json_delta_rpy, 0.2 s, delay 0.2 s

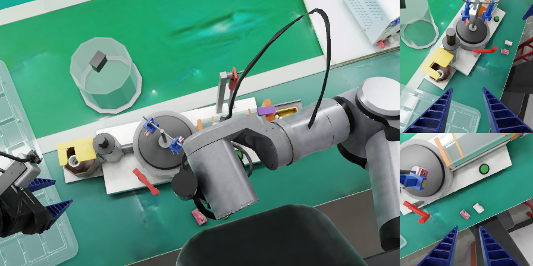R 237 -35 159, 9 -2 -100, -48 -88 -3, 37. L 311 244 192, 17 -62 -77, -88 -45 17, 52. Camera 138 21 1119, 22 -7 -97, -29 -96 0

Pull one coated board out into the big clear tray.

{"right": {"position": {"x": 38.8, "y": 14.0, "z": 5.4}, "rotation": {"roll": -0.9, "pitch": -1.3, "yaw": 21.0}, "grip": 0.35}, "left": {"grip": 0.51}}
